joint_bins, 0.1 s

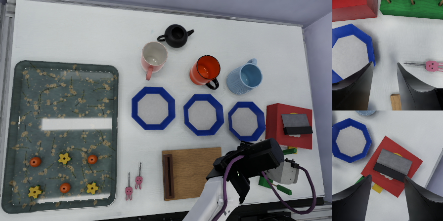R joints -29 88 95 -65 -34 -43, 338 -407 257, 65 28 -71, 41 -91 1, 48. L joints -58 123 94 -8 27 33, 256 -213 99, 0 -84 -54, -97 14 -21, 34. Camera 300 200 708, 15 -21 -97, -2 -98 21

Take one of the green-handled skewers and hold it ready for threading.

128 128 128 128 128 128 148 125 136 135 136 129 111 104
